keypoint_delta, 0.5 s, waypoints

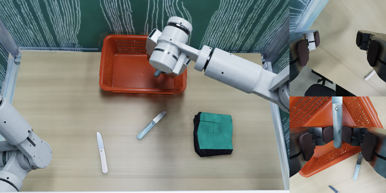R 66 1075 593, -5 97 26, 78 20 -60, 20. L -476 1101 305, -1 100 0, 76 1 65, 102. Camera 1216, 0 92 40, 100 0 0

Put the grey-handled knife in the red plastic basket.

R484605517485500492496499511 L500500500
